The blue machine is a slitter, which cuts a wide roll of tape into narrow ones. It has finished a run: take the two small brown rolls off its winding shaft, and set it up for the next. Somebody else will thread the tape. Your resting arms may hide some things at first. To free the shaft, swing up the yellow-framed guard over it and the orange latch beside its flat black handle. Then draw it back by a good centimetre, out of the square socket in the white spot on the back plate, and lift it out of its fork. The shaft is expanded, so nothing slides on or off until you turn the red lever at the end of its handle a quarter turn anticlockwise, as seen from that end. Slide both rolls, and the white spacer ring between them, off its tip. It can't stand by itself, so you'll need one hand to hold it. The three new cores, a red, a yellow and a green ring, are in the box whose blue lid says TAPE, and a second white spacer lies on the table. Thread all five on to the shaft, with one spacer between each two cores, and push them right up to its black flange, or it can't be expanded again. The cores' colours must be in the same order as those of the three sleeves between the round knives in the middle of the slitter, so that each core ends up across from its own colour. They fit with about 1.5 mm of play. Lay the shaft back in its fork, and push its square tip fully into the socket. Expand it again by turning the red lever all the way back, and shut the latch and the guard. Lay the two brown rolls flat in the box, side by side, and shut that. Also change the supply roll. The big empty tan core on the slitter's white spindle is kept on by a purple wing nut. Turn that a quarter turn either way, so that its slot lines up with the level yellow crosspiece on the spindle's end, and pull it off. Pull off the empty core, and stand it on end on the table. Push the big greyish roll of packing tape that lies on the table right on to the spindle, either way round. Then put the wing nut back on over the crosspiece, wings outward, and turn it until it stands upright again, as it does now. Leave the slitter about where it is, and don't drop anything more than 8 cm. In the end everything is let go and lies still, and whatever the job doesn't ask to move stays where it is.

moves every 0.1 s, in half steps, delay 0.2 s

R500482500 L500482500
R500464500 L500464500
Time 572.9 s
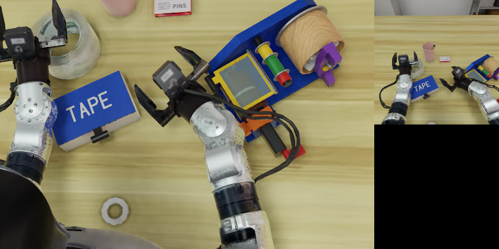C570 R458698342440531574426512434084e495678263 L408682369485489598402490484085e412676277

R500432500 L500446500
R500412500 L500438500
R500412500 L502448500
R502426500 L502460500
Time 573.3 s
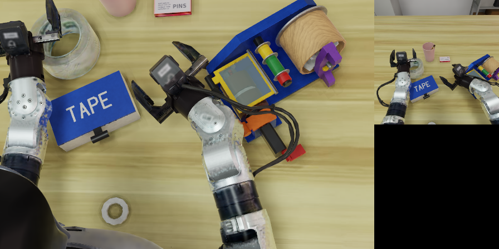C570 R458691342440532573426512434084e496678263 L407676369484489598402490483085e412677276

R504448500 L498480506498502500500
R504462500 L497490510496504500500
R508478498 L495494516494504500500
R512486495502500498500 L495494520492504500500
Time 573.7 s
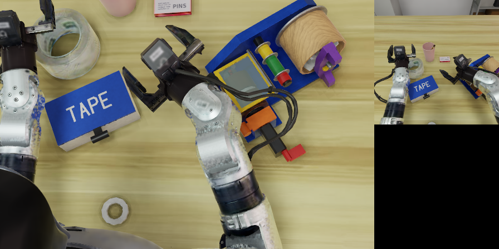C570 R458679342440531573426512434084e497677267 L408670369485490598402489484085e412677276

R516488493 L493492524490504503500
R518490491502500496500 L489494525490504503500
R521490487502500496500 L489494529488506503500
R525490487504500494500 L488494531488506503500
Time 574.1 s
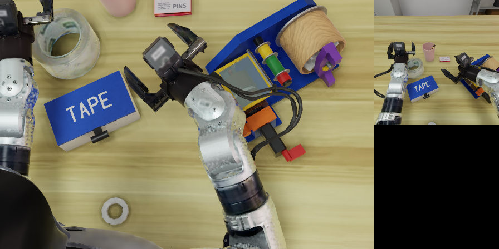C570 R459677341440532573426513434084e499676267 L408669373489494599402487488085e410675279

R527490485504500496500 L488492533486508503500
R527488485504500496500 L488494533486508501500
R533484480504500494500 L482488541480510501500
R539484478506500492500 L477484551474512499500
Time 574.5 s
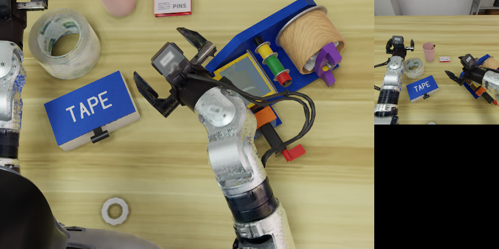C570 R463676338440533573427516433084e502676264 L407668378494501600402483495085e408671284

R555480471504504492500 L469488530468518500500
R566478467502506494500 L470500504466524498500
R549480477502506496500 L480502491476518497500
R553482481502510496500 L491498476486518497500
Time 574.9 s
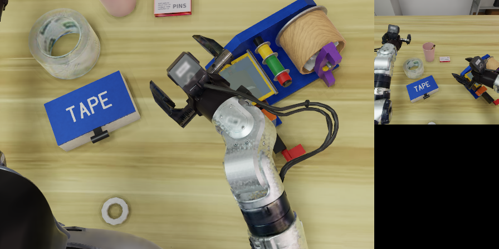C570 R472674332442536574428520434084e507675259 L403667384506520598402481510085e403664291

R565484479500514496500 L494500460488518499500
R583484472498518494500 L487500447488520501500
R557486483500514498500 L494494466492514498500
R559488487500516498500 L496496458492514498500
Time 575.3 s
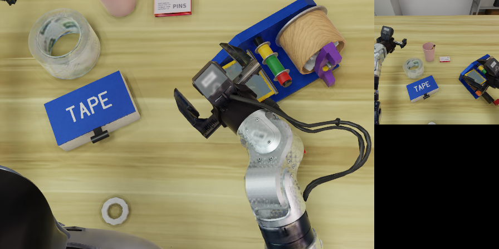C570 R482672328448538577424521438084e510673254 L401669378516530594404482522085e397663289

R571490488498520498500 L493502442488518499500
R589490483496524496500 L488504425486520501500
R564492491498518496500 L493494450492514498500
R566494493498520498500 L493494448492512498500
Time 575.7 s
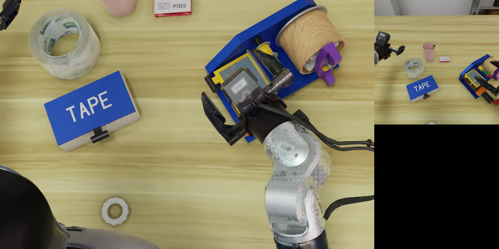C570 R491670326454539580420521444084e512672250 L401672370525537590407483532085e392664284

R578498492496524498500 L491498438490514499500
R594500489494530498500 L486504423486516501500
R570500492496522498500 L491494448492512498500
R570500492496522498500 L493486478
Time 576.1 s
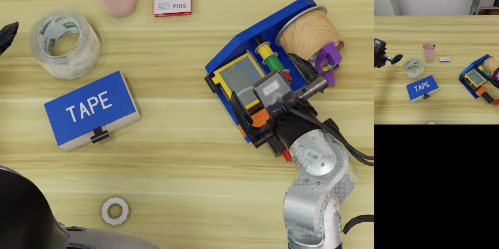C570 R502669324464540584414521453084e514671248 L400675358533545583411486543085e386665277

R580502492496524498500 L492484496
R596502489498530498500 L488488501
R572500492498522498500 L488488501
R572500490500522498500 L488490501
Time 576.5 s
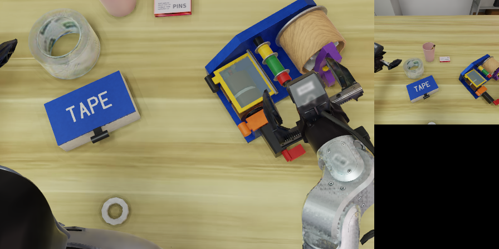C570 R514670323475542587409520464084e515669246 L401675353538547580413488548085e384665273

R581502488500524498500 L486490501
R591502485500528498500 L490494501
R573500488500522498500 L494498500
R564500489500520496500
